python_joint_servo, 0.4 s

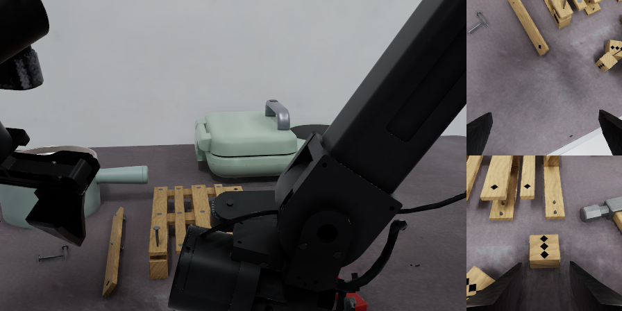R joints 79 104 47 -19 55 73, 194 -27 19, 82 -2 -57, -2 -100 0, 41. L joints -51 44 44 -62 -12 -22, 144 184 139, 45 -22 -87, -43 -90 0, 88. Camera -227 59 315, 94 -13 -30, -13 -99 0
right.servo_j([1.378, 1.824, 0.819, -0.328, 0.953, 1.281])
right.gripper.move(0.041)
left.servo_j([-0.898, 0.769, 0.766, -1.089, -0.213, -0.383])
left.gripper.move(0.088)

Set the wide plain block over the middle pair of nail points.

right.servo_j([1.339, 1.832, 0.788, -0.218, 0.931, 1.190])
